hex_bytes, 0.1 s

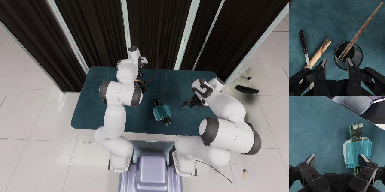R 334 1044 511, -45 89 -11, -86 -46 -23, 81. L -48 1052 832, 13 99 3, 36 -1 -93, 38. Camera 1229, -1 86 50, 100 1 0

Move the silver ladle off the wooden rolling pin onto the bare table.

8008008008008008000D28087A583A80F8157CA8DB
